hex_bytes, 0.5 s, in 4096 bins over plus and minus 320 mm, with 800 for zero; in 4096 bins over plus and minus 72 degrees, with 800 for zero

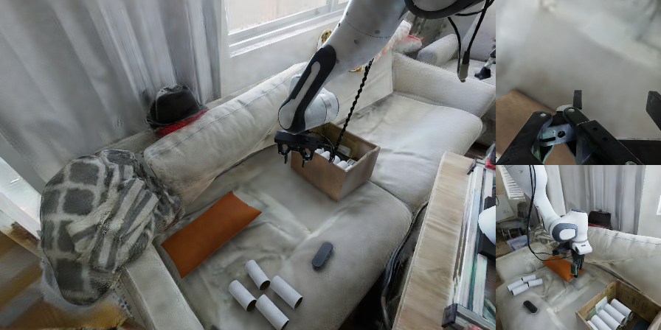R 145 669 682, -2 99 -10, -93 2 38, 66. Camera 1071, -4 70 71, 100 6 0

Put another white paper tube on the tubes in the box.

B968F98D785285B587404
